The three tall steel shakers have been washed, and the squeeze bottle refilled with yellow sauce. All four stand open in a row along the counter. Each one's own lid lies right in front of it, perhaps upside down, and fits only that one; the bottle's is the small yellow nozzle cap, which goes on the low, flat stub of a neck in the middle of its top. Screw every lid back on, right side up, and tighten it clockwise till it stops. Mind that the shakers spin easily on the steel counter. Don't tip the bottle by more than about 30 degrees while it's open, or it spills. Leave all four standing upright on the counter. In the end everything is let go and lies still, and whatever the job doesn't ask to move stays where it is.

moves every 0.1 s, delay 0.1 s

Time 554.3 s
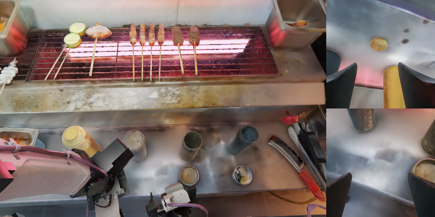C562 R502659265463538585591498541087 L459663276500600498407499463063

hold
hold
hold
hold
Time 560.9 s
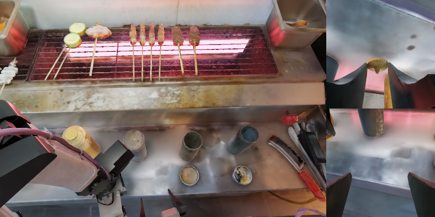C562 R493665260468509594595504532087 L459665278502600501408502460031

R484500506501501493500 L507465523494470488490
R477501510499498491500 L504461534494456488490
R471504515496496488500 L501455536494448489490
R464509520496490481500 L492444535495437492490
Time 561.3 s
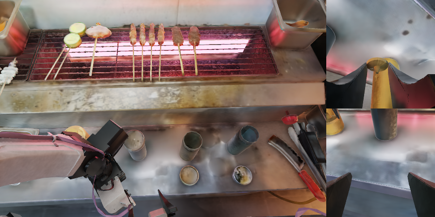C562 R483663262468511594595505532087 L456654283506600492429499429031

R456511521495485480500 L485436534495430495490
R445512525496478481500 L482434531498428498490
R439516528497473481500 L480436528500429501490
R434510532501470487500 L479443522501431503490
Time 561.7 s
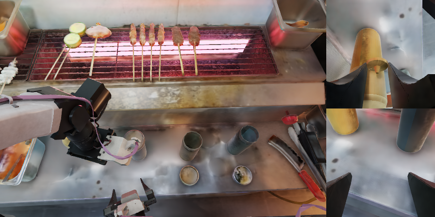C562 R466663271457520588589496545087 L447635289510599490491491401031

R432506533503468493500 L476448520501432506490
R436500531506470499500 L470451523503432507490
R437495529507473504500 L465454527505431508490
R446499524508479505500 L456465532506432508490
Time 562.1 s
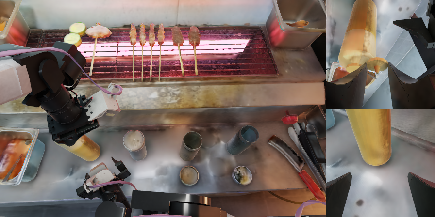C562 R441656286435512575575498566087 L435618294508600496564492424031

R453504520507485505500 L450475533505433507490
R468514511506491502500 L454488526503447505490
R475518505504495500500 L462496520503460503490
R492529500501497496500 L481503510502481501490
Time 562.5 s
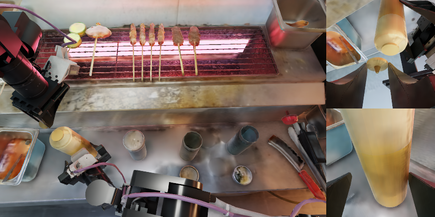C562 R430653291430502572572499570087 L423616299503600500593497464031

R504536498499498494500 L495506505502497500490
R509535497498498495500 L500503505503502500490
R508530497498498495500 L500502501
R505524497498498497500
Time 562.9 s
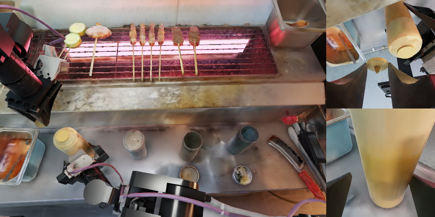C562 R430657291430504572572497570087 L421618300503600501595497469032

R504521497499498497500
R504521498499498497500
R504521498499498497500
R504518498499498498500
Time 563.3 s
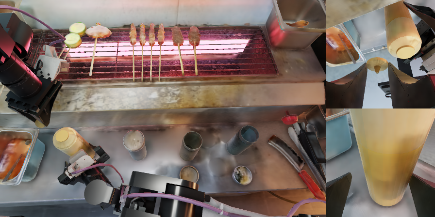C562 R430660291430505571571496570087 L421618300503600501595498468032

R502510499
R500502501
R500498502
R500498502
